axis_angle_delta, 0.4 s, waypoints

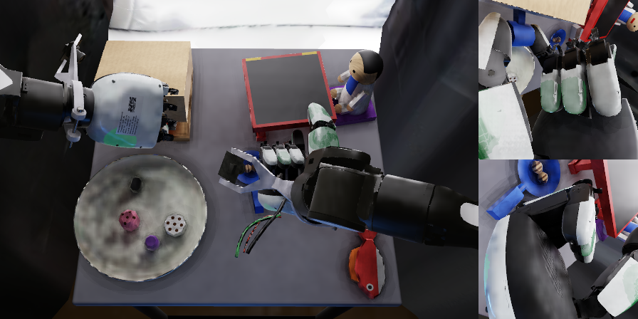R 483 -101 87, 76 -59 -27, 9 -32 94, 49, tips 36 107 75, 38 34 82, 11 74 12, 24 73 -4, 37 72 -19. L 495 149 84, -5 1 -100, -1 -100 -1, 21, tips 50 -98 59, 49 -51 62, 29 -76 1, 46 -71 -7, 57 -73 -27. Camera 149 0 702, 41 0 -91, 0 -100 0

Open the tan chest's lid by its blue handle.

right position: -1.3 -0.2 1.2; rotation: -0.67 -0.36 0.65 6.9; gripper: 5.5; thumb: 0.0 0.0 0.0; index: 0.0 0.1 0.0
left position: 4.1 0.0 5.1; rotation: -0.03 -1.00 0.04 9.8; gripper: 1.1
